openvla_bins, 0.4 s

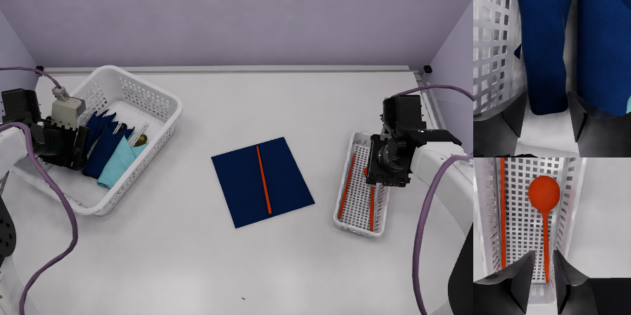R 321 49 827, 16 13 98, 97 15 -18, 21. L -401 1 912, 15 0 99, 95 26 -15, 51. Camera 813, 1 -50 -87

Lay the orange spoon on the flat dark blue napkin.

129 134 151 135 127 126 66 127 129 127 128 128 128 141
